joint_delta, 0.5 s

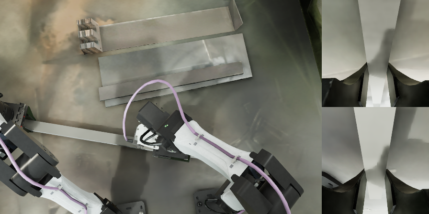R joints 40 83 46 -54 0 -32, 154 -67 31, -2 -1 -100, 95 -32 -2, 29. L joints 38 121 91 -60 0 -34, 301 375 23, -1 -2 -100, 95 -32 -1, 29. Camera 18 25 1027, 27 -4 -96, -15 -99 0

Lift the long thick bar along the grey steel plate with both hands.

R321500618410521256471 L441435534429513383471
